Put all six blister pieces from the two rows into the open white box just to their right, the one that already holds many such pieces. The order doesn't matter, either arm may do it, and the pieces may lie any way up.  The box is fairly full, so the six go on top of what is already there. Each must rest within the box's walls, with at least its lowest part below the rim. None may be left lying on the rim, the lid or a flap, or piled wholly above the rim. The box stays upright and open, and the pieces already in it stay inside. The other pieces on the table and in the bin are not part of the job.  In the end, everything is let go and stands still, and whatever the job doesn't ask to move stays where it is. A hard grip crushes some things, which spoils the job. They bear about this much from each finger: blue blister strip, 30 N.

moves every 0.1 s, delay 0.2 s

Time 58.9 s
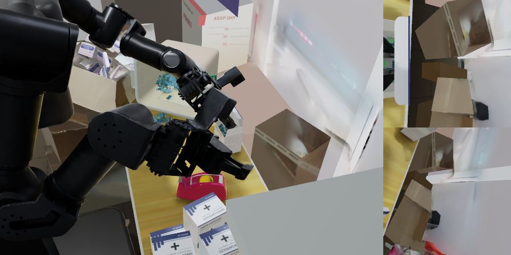C541 R527647395566558547558500419107e419642364 L534697479555582516528500404015e436630515

L499501498
hold
hold
hold
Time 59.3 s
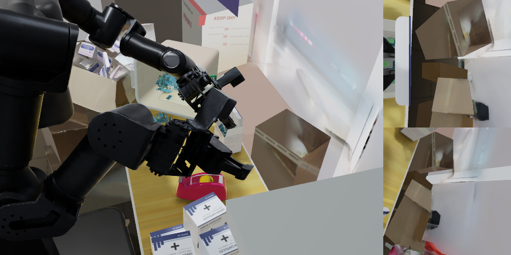C541 R527647395566558547558500419107e419642364 L533697479555582516528500404015e436630515

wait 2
L495490499
L490481498
L478469493497501498500
L467461490494501498500
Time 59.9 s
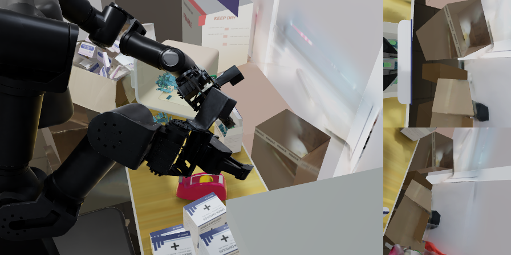C541 R527647395566558547558500419107e419642364 L532695479555582517529501404015e435630517

L469468491494501498534
L477478494495500498534
L487491497497500499523
L496498499498500500506
